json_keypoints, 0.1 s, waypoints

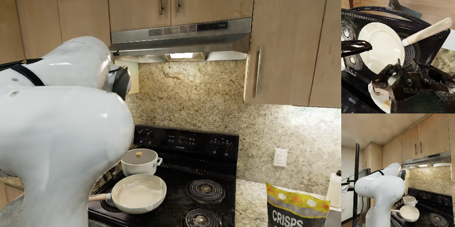R 468 449 104, 13 -32 -94, -38 86 -34, 45. Camera -89 -262 640, 84 50 -21, 51 -86 0
{"arm": {"points": [452.8, 487.5, 216.9, 480.2, 421.7, 115.1, 455.6, 477.3, 93.1]}}

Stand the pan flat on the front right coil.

{"arm": {"points": [458.3, 489.1, 217.3, 486.0, 422.5, 116.1, 462.4, 478.2, 93.6]}}
